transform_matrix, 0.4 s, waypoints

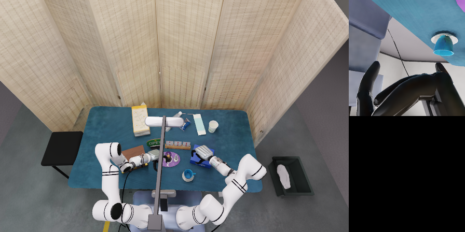R 348 -189 201, -27 66 -71, 89 46 8, 39, tips -24 99 117, -42 130 139, -43 79 93, -54 79 74, -68 84 61. L 322 32 145, -61 -53 -59, 74 -64 -19, 84, tips 38 73 133, 51 149 138, 49 78 87, 63 78 74, 72 83 55. Camera -123 -33 1402, 56 -2 -83, 0 -100 2
right matrix: -0.377 0.886 -0.271 0.348 0.602 0.457 0.655 -0.189 0.704 0.084 -0.705 0.201; gripper: 0.039; thumb: -0.024 0.099 0.117; index: -0.042 0.130 0.139; middle: -0.043 0.079 0.093; ring: -0.054 0.079 0.074; little: -0.068 0.084 0.061
left matrix: 0.278 0.744 -0.608 0.322 0.552 -0.642 -0.533 0.032 -0.786 -0.188 -0.589 0.145; gripper: 0.084; thumb: 0.038 0.073 0.133; index: 0.051 0.149 0.138; middle: 0.049 0.078 0.087; ring: 0.063 0.078 0.074; little: 0.072 0.083 0.055

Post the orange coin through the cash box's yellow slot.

right matrix: -0.376 0.886 -0.271 0.348 0.601 0.456 0.656 -0.189 0.705 0.084 -0.704 0.201; gripper: 0.045; index: -0.042 0.129 0.139
left matrix: 0.305 0.875 -0.375 0.329 0.610 -0.482 -0.629 0.161 -0.731 -0.038 -0.681 0.186; gripper: 0.090
